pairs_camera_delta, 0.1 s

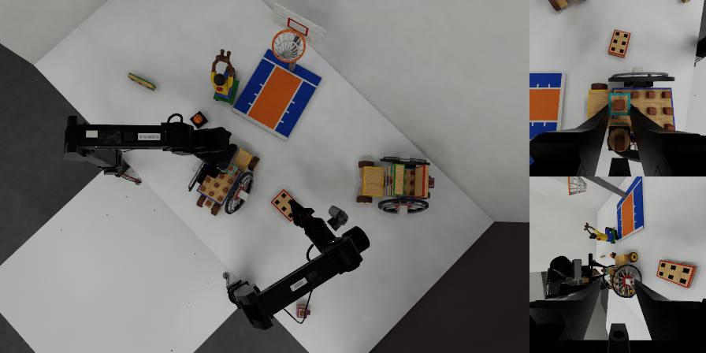R 90 85 1000, -51 -65 56, 41 38 83, 57. L -114 -29 1091, 42 35 84, -50 86 -11, 31. Camera 1233, 0 -11 -99

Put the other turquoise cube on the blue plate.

R: position x=+0 y=+0 z=+0 rotation rx=+0.1 ry=-0.1 rz=+0.1 grip=+1 | L: position x=+4 y=+2 z=+1 rotation rx=-0.1 ry=+0.1 rz=-0.2 grip=-31
